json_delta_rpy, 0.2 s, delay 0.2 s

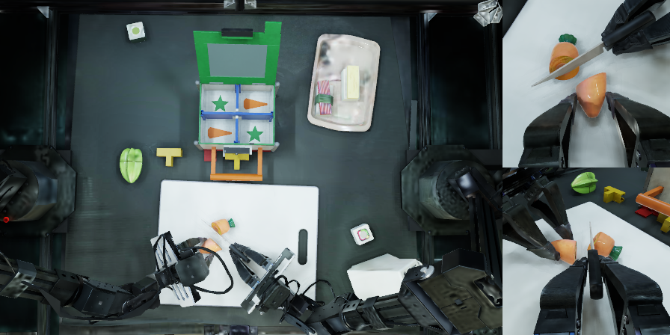R -129 7 48, 62 75 -22, 77 -63 3, 10. L -129 74 29, 31 -62 -72, -90 -43 -2, 28. Camera -4 -6 856, 7 -2 -100, 0 -100 2

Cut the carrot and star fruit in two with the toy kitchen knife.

{"right": {"position": {"x": 1.0, "y": -5.8, "z": 26.9}, "grip": 0.00}, "left": {"grip": 0.26}}
